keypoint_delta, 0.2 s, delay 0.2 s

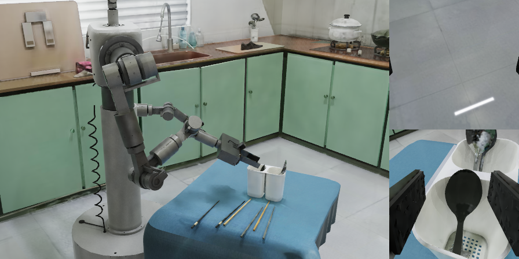R 260 781 1744, 90 43 -5, -9 7 -99, 45. L 76 948 2474, 71 66 24, 29 4 -96, 94. Base. Camera 930, 0 34 94, 100 0 0

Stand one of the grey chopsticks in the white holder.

R496495499499500496500500505 L500500500500500500500500499 B500500500
